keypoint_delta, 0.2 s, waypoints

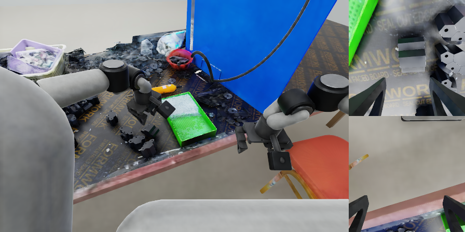R 249 447 288, 2 100 1, -100 2 1, 90. L -92 452 424, 1 100 2, -56 3 -83, 52. Base. Camera 537, 1 72 69, 100 -1 0

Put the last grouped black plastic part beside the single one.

R500500500501500500501500500 L465497515485499500513500493 B500500500
